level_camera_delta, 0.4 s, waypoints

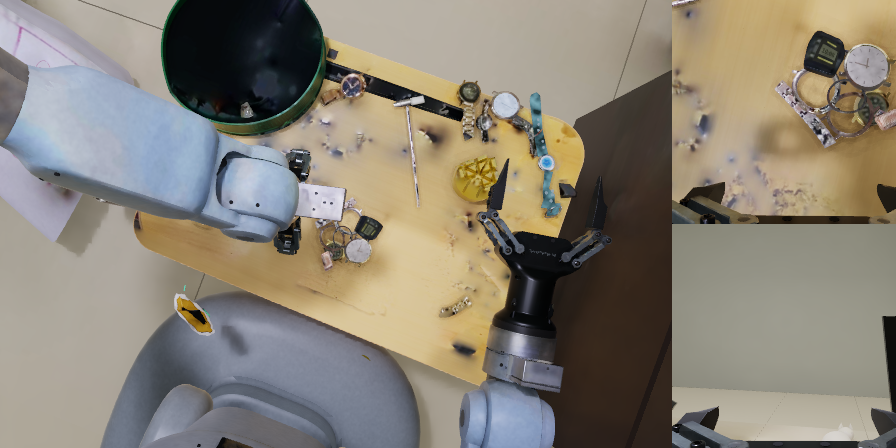R 251 706 96, 19 -3 98, 98 -1 -19, 103. L -47 960 74, 12 99 5, -13 6 -99, 103. Camera 1056, 1 100 4, 100 -1 0

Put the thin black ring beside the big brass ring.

R500500500 L513508486496518515500
